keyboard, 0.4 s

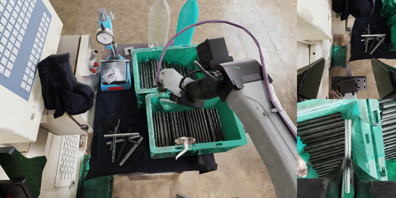R 107 509 235, -50 85 19, 16 -13 98, 10. L -246 337 35, -4 59 81, 100 0 4, 87. Camera 706, 0 90 44, 100 0 0

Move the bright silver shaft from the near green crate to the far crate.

R> a19 r6 w29 k2 e17 j2 x10
